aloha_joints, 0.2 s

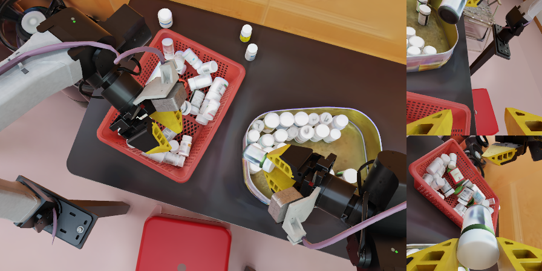R joints 18 80 54 -18 -57 -95, 280 -73 213, 11 92 -38, 60 24 76, 29. L joints -12 96 77 -76 62 61, 246 106 212, -23 -86 -46, -86 -5 51, 44. Camera 164 8 768, 19 8 -98, 44 -90 1
[-0.214, 1.670, 1.343, -1.331, 1.087, 1.058, 0.46, 0.319, 1.403, 0.941, -0.312, -0.996, -1.657, 0.31]

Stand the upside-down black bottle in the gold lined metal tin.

[-0.161, 1.689, 1.373, -1.475, 1.088, 1.191, 0.47, 0.289, 1.462, 1.143, -0.769, -0.811, -1.799, 0.25]
